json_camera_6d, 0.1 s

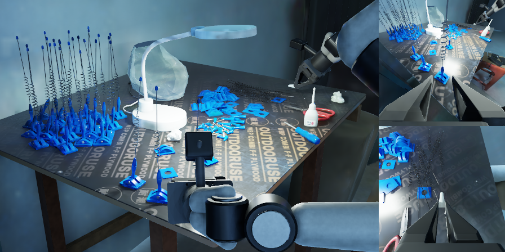R 341 -130 1402, -49 57 65, 61 -31 73, 14. L 13 113 785, -5 -5 100, 100 -3 5, 41. Camera 486, -1 -92 -40
{"right": {"position": [0.341, -0.130, 1.402], "rotation": [-0.621, -0.759, 0.196, 0.609, -0.309, 0.730], "gripper": 0.014}, "left": {"position": [0.013, 0.113, 0.785], "rotation": [-0.032, -0.998, -0.055, 0.998, -0.035, 0.047], "gripper": 0.041}}

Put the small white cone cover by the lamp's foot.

{"right": {"position": [0.342, -0.139, 1.400], "rotation": [-0.624, -0.755, 0.203, 0.617, -0.316, 0.721], "gripper": 0.008}, "left": {"position": [0.013, 0.113, 0.785], "rotation": [-0.032, -0.998, -0.055, 0.998, -0.035, 0.047], "gripper": 0.042}}
